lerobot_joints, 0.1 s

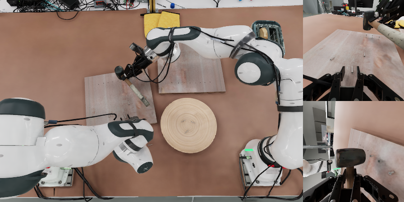R joints 26 54 28 -82 54 132 -30, 388 165 112, -45 75 -49, 29 -40 -87, 25. L joints -108 26 18 -137 50 121 -157, 182 167 40, 75 35 -57, 42 -91 0, 38. Camera -97 -4 1034, 36 3 -93, -1 -100 -3
{"right_j1.pos": 26.5, "right_j2.pos": 54.3, "right_j3.pos": 28.1, "right_j4.pos": -82.0, "right_j5.pos": 53.7, "right_j6.pos": 132.5, "right_j7.pos": -29.8, "right_grip.pos": 28, "left_j1.pos": -108.2, "left_j2.pos": 25.9, "left_j3.pos": 18.4, "left_j4.pos": -137.4, "left_j5.pos": 50.0, "left_j6.pos": 121.1, "left_j7.pos": -157.4, "left_grip.pos": 42}

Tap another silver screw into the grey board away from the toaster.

{"right_j1.pos": 26.6, "right_j2.pos": 54.4, "right_j3.pos": 28.0, "right_j4.pos": -81.8, "right_j5.pos": 53.7, "right_j6.pos": 132.4, "right_j7.pos": -29.7, "right_grip.pos": 0, "left_j1.pos": -108.2, "left_j2.pos": 25.5, "left_j3.pos": 18.4, "left_j4.pos": -137.8, "left_j5.pos": 50.0, "left_j6.pos": 121.0, "left_j7.pos": -157.1, "left_grip.pos": 42}
